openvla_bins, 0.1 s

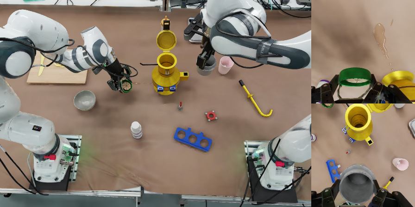R 209 -173 967, 2 44 90, 58 -74 35, 70. L -152 -88 1232, 38 66 65, 54 -73 43, 68. Camera 1158, -1 -44 -90

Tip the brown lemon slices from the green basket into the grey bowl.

128 128 128 128 128 128 91 118 125 128 129 124 130 159
